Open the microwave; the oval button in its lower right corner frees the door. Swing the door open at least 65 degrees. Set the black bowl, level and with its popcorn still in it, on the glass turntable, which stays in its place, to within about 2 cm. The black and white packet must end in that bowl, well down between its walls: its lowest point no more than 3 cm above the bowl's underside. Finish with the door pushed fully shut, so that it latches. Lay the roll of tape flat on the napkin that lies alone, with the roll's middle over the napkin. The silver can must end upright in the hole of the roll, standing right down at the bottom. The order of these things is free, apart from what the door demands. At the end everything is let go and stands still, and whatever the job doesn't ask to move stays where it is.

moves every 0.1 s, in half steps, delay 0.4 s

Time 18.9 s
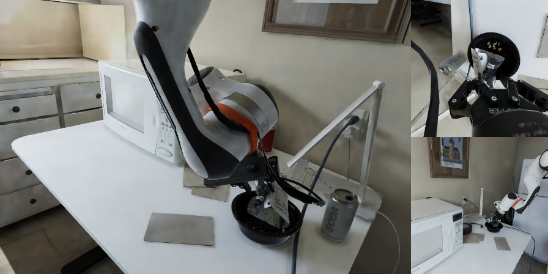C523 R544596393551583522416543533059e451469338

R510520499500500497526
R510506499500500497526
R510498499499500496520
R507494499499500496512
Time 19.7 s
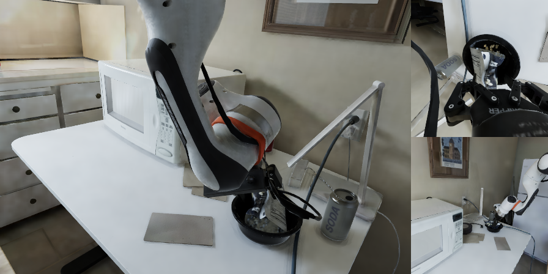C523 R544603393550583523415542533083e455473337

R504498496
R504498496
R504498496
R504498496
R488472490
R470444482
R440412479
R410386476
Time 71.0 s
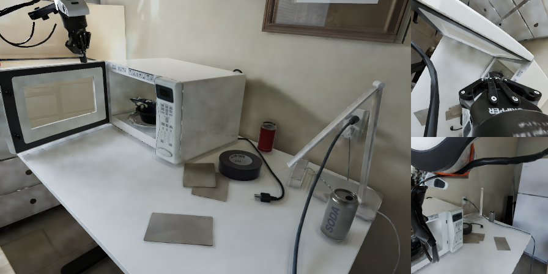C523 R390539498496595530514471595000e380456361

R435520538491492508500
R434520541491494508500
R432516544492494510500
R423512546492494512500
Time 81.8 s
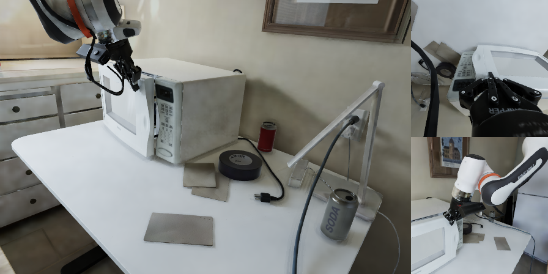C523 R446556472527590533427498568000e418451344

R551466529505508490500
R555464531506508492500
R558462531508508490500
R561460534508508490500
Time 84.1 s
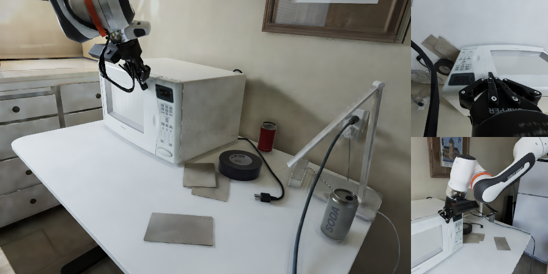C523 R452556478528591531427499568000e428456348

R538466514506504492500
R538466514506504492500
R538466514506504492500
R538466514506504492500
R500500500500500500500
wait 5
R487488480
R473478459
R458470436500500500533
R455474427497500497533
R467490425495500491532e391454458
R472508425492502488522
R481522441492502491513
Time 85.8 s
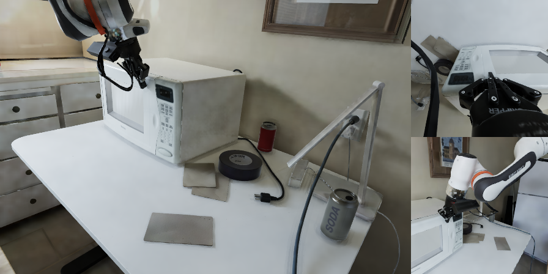C523 R449554478526591533427496568001e426455346

R480518448494502497540
R479510454496504498540
R473504459497502500540
R471502462497502503540
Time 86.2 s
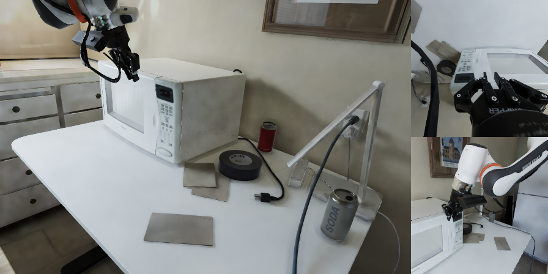C523 R443548471526590534426497567031e418450338

R473502465497502503540
R476504468497502503534
R479504471497502503525
R479504471499502501516
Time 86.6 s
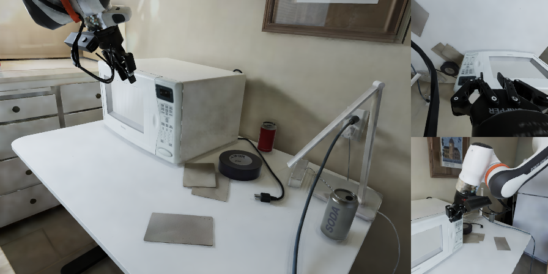C523 R441548466529590532426499568051e418450334

R480504472499502501507
R483506475
R485510478
R489510483
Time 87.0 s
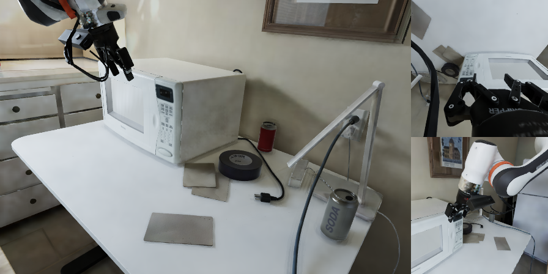C523 R438546463528590532426499568086e421450330

R492512483
R494512484
R493512487
R493512487
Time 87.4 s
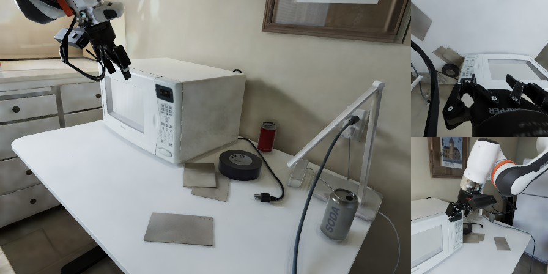C523 R437546462528590532426498568089e423450328

R493510487
R493510487
R493510487
R493512487
R493512487
R495510488
R496508490
R498508491
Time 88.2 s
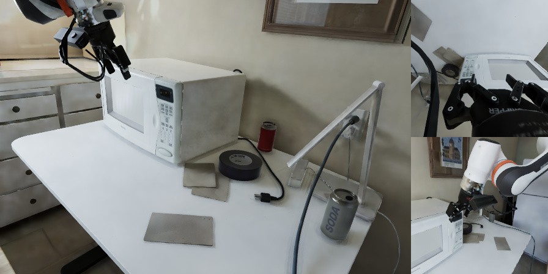C523 R437546461527591532426498568089e423451327

R498508491
R496508493
R496508493
R496508493
R496508493
R496506493
R497506494
R499504496
R500504497
hold
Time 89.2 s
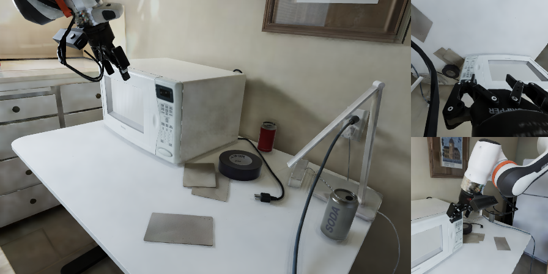C523 R436546460527591532427498568089e423451327

hold
R521506481496490501500
R540510464493480504500
R560516447490468507500
R569518439488460511500
R560518445490462512500
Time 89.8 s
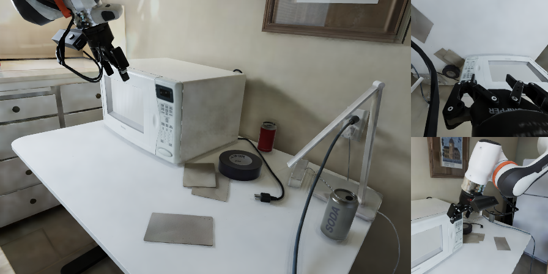C523 R436547460528591531427499568089e424451326

R559520449490458512495
R559524454490456512495
R551524464490460509500
R558530474490460509494
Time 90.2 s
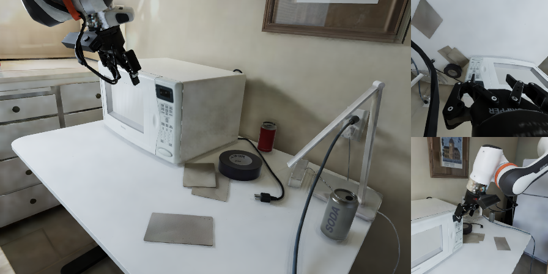C523 R446549453524593529420502560089e429453322

R566534483488458508494
R563532491490460507495
R565536500488460505495
R568540506488458505495
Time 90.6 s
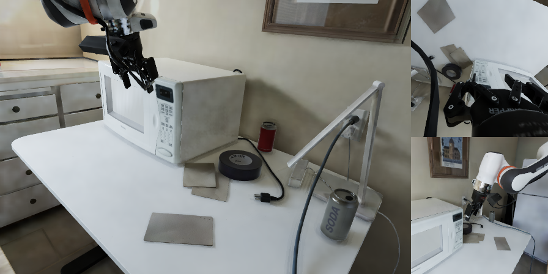C523 R456552446515595527411501546084e438458314

R568540509488460505500
R573542512486460505500
R577544513486460505500
R579546515487460504500
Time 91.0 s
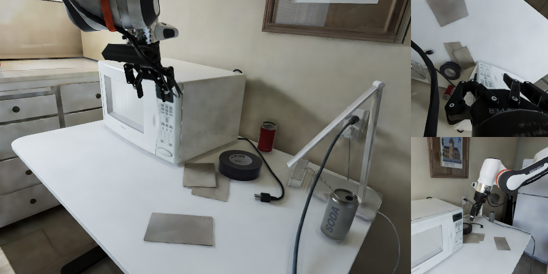C523 R466557442508597524405501530075e445463313

R580548519487460504500
R583550522489460502500
R584552524489462502500
R558542522491470502500
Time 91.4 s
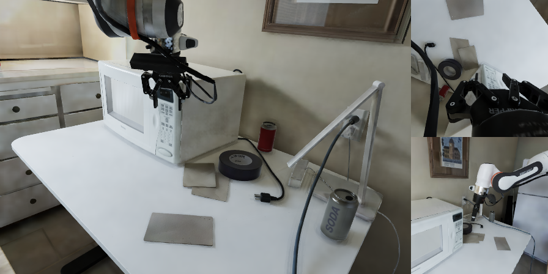C523 R478563442504598518401501513072e452469316

R558544525491472502500
R563546527490470501500
R575552529489468500500
R558542525493474501500
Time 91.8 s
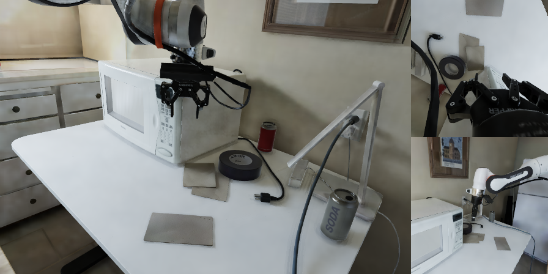C523 R491569443501599513400501498072e459476322

R558546528493474501500
R564550528490474501500
R575556532490472501500
R557546529493476501500
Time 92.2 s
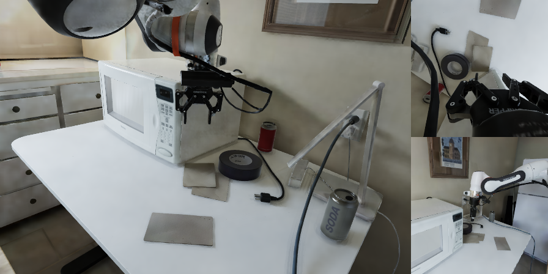C523 R500574445500600509401501487072e463482328

R555552531493476501500e511550568
R560556530492474500500
R565558530490474498500
R553550528492478500500
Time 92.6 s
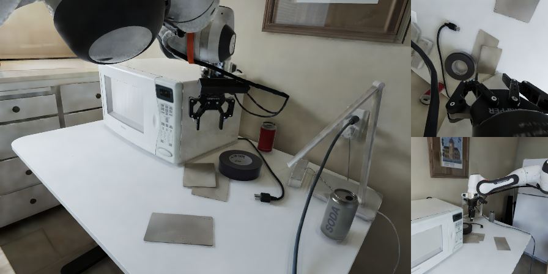C523 R510580448500600506403501478072e467489334

R539554524493482501500
R526556520493484501500
R519556515494486500500
R515552513496486501500
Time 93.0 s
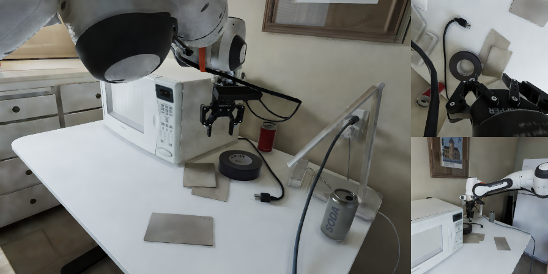C523 R519585451500600504405501470072e468495342

R511546512496488501500
R509540510496488501500
R507536507494488500500
R505534509494488500500
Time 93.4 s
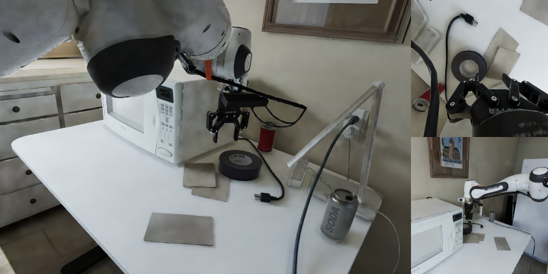C523 R524591453500600502406501466072e469501347

R504534507494488500500
R502534509494488500500
R500528506497490500500
R498524504497490500500
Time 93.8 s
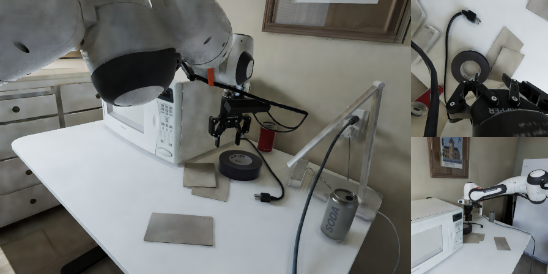C523 R526595454500600502406500465072e470505349

R497520503497490500500
R497516503497490500500
R496516504497490500500
R496516504497490500500
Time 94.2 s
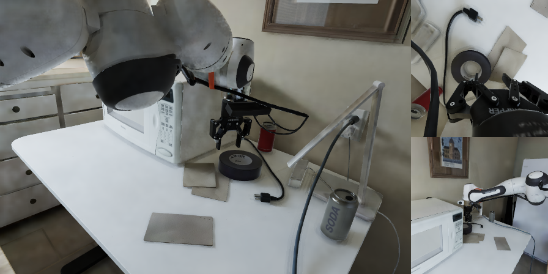C523 R527597454500600501407500464072e470506350

R496518504497490500500
R494518505497490500500
R494518505497490500500
R494518505497490500500
R494518505497490500500
R496516504497492500500
R496510504
R500504503
hold
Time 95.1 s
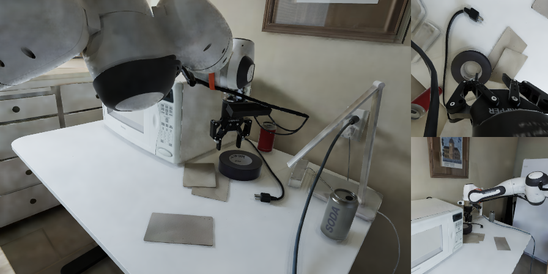C523 R527598454500600501407500462072e470507351

hold
hold
hold
hold
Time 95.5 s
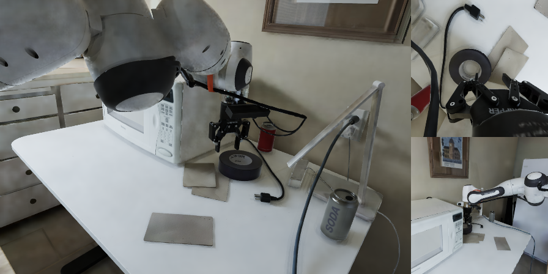C523 R526600455500600500409500460072e469507352

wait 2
R498530504
R500558506
R501564507
R502578509
R504584507
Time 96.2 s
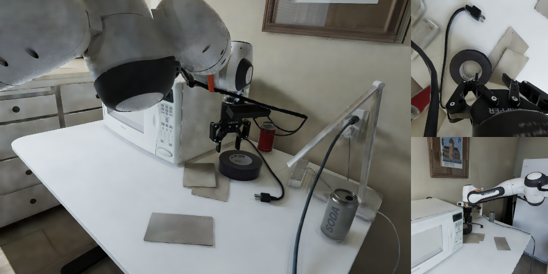C523 R527600454500600500409500459072e469508352

R507574507
R507562507
R507538507
R508518506
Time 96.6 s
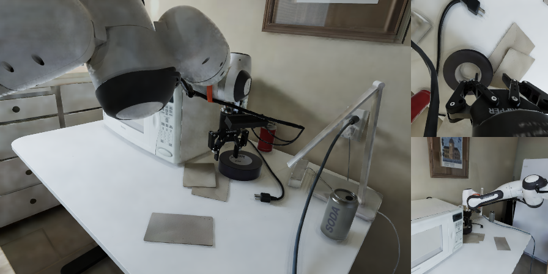C523 R526609454499600499409498460072e470512354

R508504506502500496460
R510498505502500496460
R507498505500500497460
R506500503500500497460
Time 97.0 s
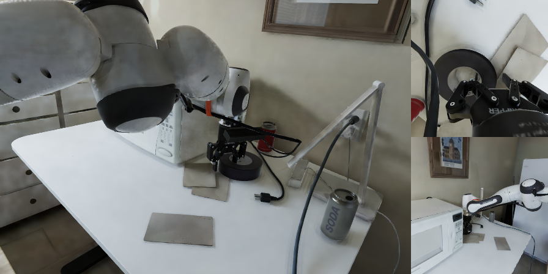C523 R526619455498600499409498460072e470517355

R501502501500500497460
R499504501499500499460
R500504500499500499460
R500504500499500499460
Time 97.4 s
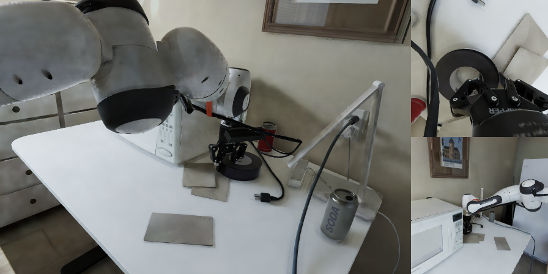C523 R527618455499600500408499460048e470517356

R500504500
R500504500
R499504501
R500504500
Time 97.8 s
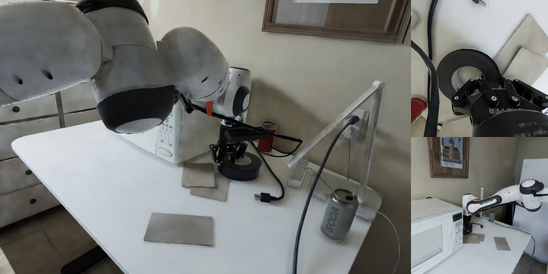C523 R527618455499600500408499460044e470517356

R500480500
R500456500
R500420500
R500384500
R501388501e492430485
R503404497e493436487
R502430493
R498452491
R495462491
R495464491
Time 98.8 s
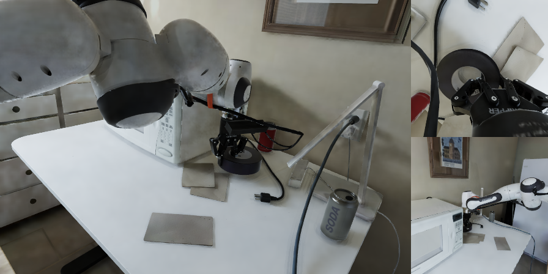C523 R527611456498600500408498460044e469515356

R496462493
R496460493
R499462493
R499468490
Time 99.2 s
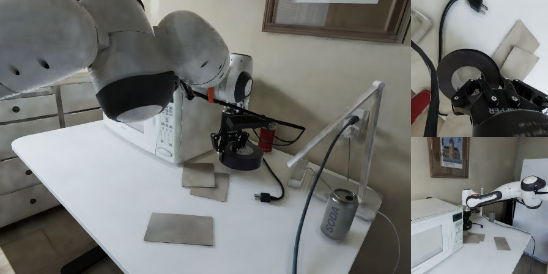C523 R527609456499600500408499460044e469513356

R500478489
R500486489
R499488490
R500488492
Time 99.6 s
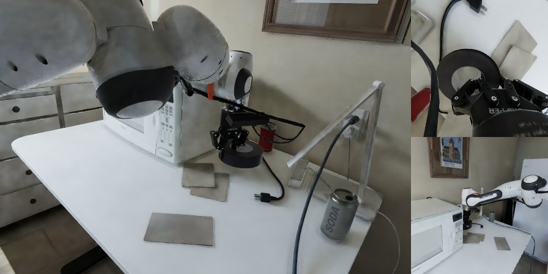C523 R527606457499600500408499460044e469511356

R500486494
R500484494
R500484494
R500484494
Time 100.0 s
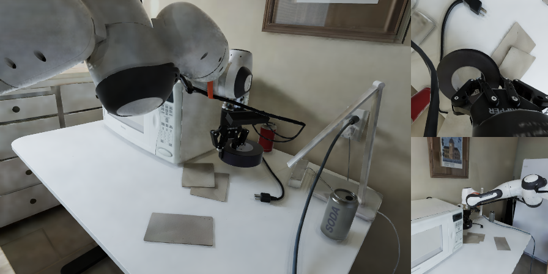C523 R527606456499600499408499460044e469510355

R500484494
R500484494
R500486494
R502490496
R500494497
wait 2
R500504503
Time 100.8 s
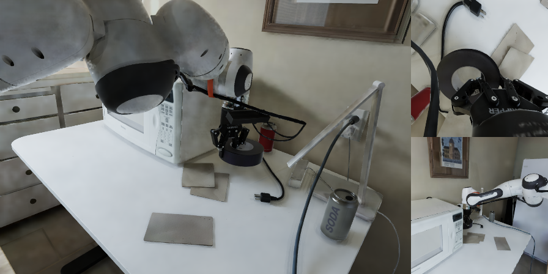C523 R527604455499600499408499460044e469509355

R500502503
R500502503
R500502503
hold
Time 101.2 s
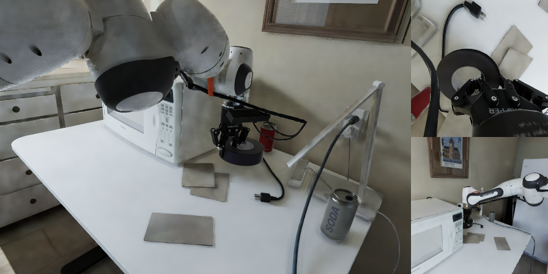C523 R527604455499600499408499460044e469508354

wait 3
R484502479501508499490
R467502455501516499490
R464500449501518499490
R453496434501522499490
R446490430501526499490
R437486425503528497490
R446484444503522497490
R445482442503522497490
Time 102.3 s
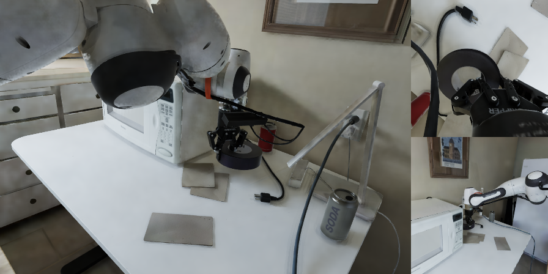C523 R524605449499600499406498465044e470505349

R442480442504524496490
R439478439504526496490e467418443
R448476452504522496490e466426457
R450474448503522494490
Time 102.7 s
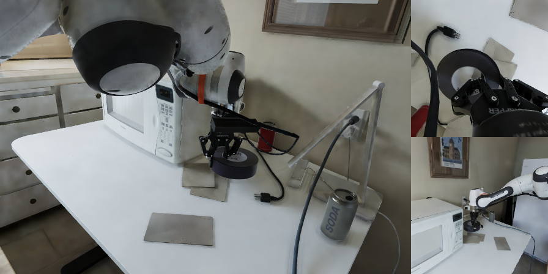C523 R517606438498600498403497476044e470497338

R451472447503524492490
R449472441503526492490
R458472457503520492490
R457468456503522492490
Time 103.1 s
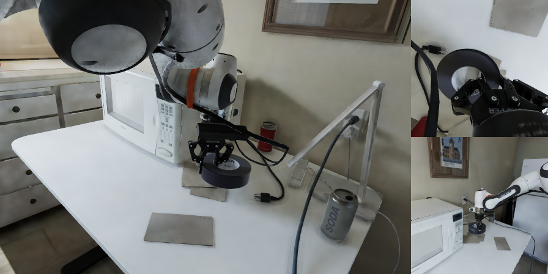C523 R509607428496600499401496487044e468490330

R454466458503522492490
R450464454506526492490
R459464467506520492490
R459464464505520490490e437432484
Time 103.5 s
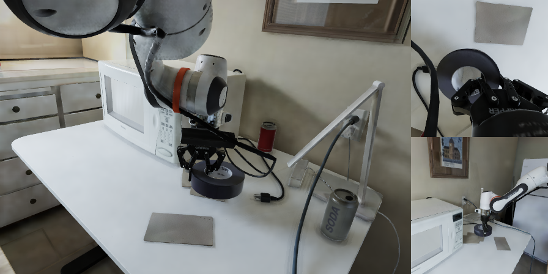C523 R502607416496600498400496499044e463482323

R458464463505522490490e431428490
R454462458505524490490
R466462472503518489490
R466468469503518489490
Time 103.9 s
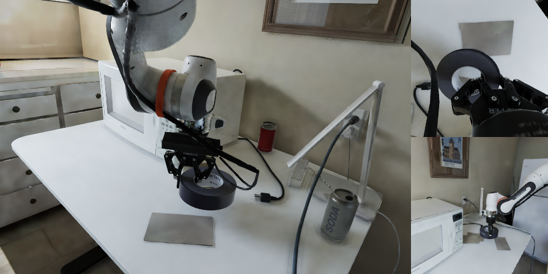C523 R494608406495600498401496511044e458475318

R466474469505520487490
R465476467505520487490
R473476479505516487490
R486492497505510487490
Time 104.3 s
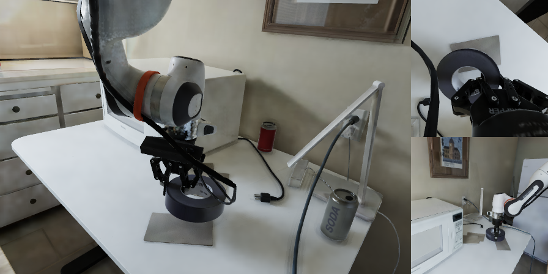C523 R486607396494600498403495523044e450468314

R501502516506506489490
R510508532508502488490
R518510538508498488490e513506526
R521508543508496488490
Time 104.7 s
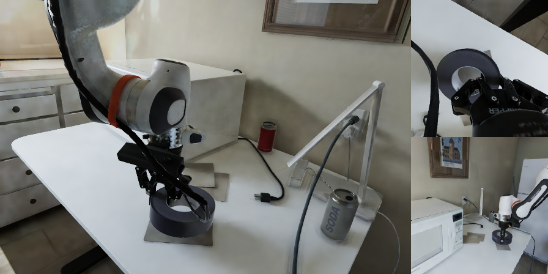C523 R479609385495600498406496533044e444462313

R521504546508496488490
R519500548508496488490
R519500548509496489490
R519502548509494489490
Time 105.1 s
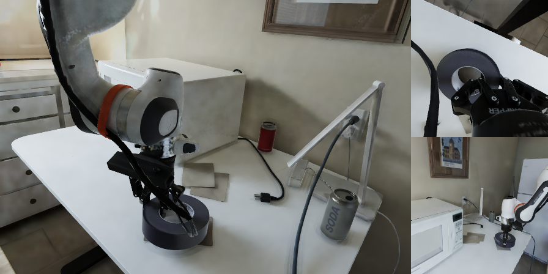C523 R477613382494600497407496537044e443462314

R518504546509494489490
R516500550509494492490
R516496553509494492490
R515492554510494493490
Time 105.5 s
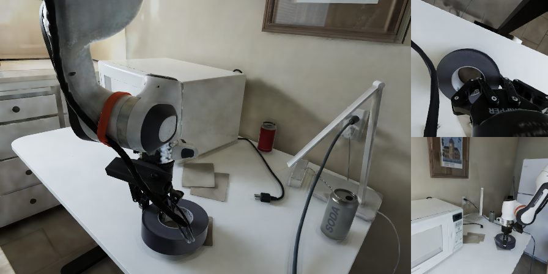C523 R476615381496600497408497538044e445462316

R516492553510494493490
R516492553510494493490
R516492553510494493490
R515492552509494495490
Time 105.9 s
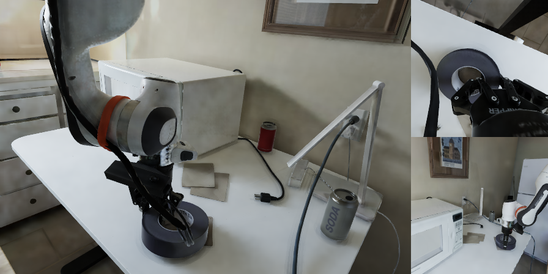C523 R477617380497600496408498539044e445463317

R515492552509494495490
R515492552509494495490
R515492552509494495490
R515492552509494495490
R515492549507494493490
R511492539506496495490
R507494523
R505494512
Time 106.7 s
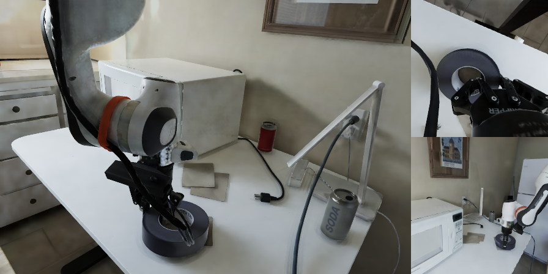C523 R477617381497600497408499538044e446463317

R504494504
R504494504
R504494504
R504494504
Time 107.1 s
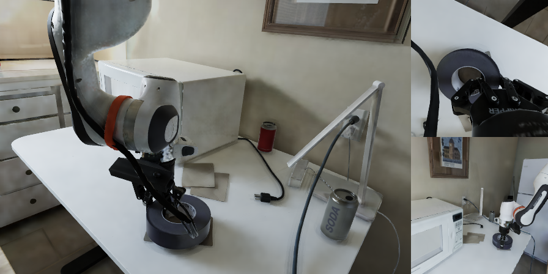C523 R478616386499600500407499536044e447464317

R504494504
R504494504
R504494504
R503496503
R503496500
hold
R502498496
R502498496
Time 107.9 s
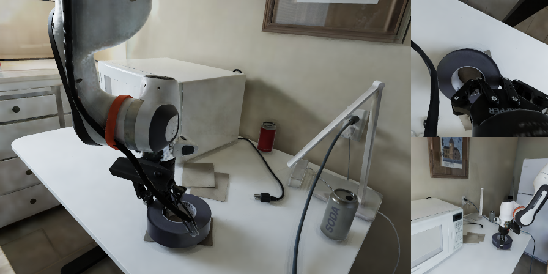C523 R478616387500600500407500536044e447465317

R502498496
R500498497
hold
hold
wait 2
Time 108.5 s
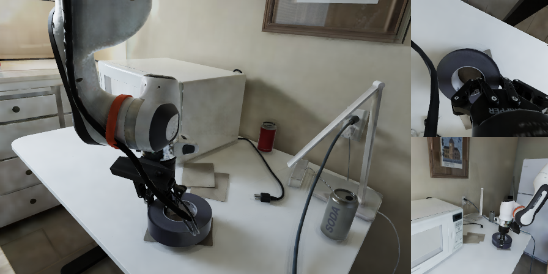C523 R479616387500600500407500536044e447464317

R497508497
R497516494
R497516494500500500528
R496516496500500503528
R494512500500500503528
R494512500500500503521
R490514498500500503513
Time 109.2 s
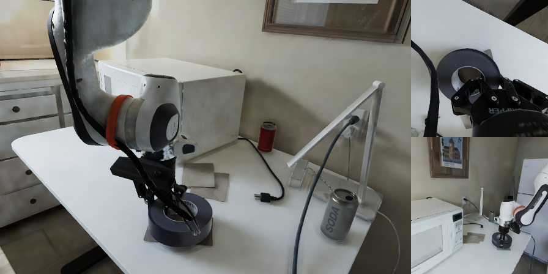C523 R479616387501600500407500536044e447465317

R489514497
R489514497
R487514495
R487514495
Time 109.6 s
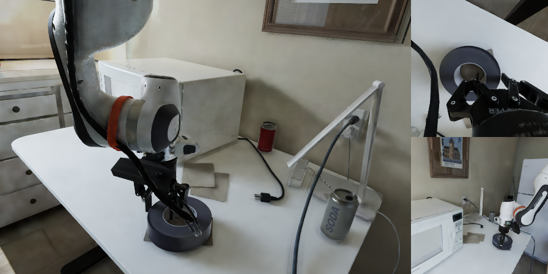C523 R480616387501600501407501536069e448465317

R487514495
R487514495
R487514495
R489514494
R489478494
R492442497
R517406495500508503500
R546384482499514499500
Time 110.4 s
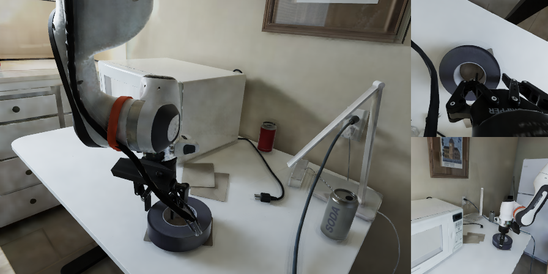C523 R480616387501600501407501535071e447465317

R569406472497520497500
R582434468499522496500
R587460474500524497500e483488508
R567474485501518501500e497498506
